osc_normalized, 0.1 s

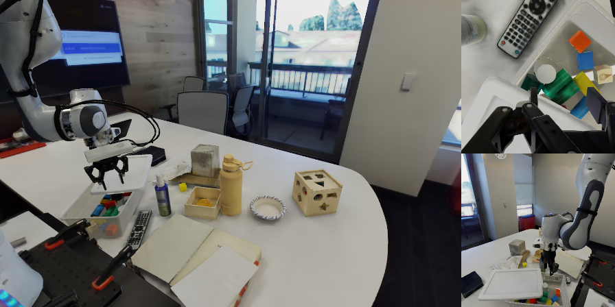R 386 195 180, 2 -4 -100, -93 36 -3, 56. Camera -8 -532 643, 78 45 -44, 49 -87 -1

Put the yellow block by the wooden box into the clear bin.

[0.170, -0.053, -0.025, 0.004, -0.022, -0.100, -0.27]
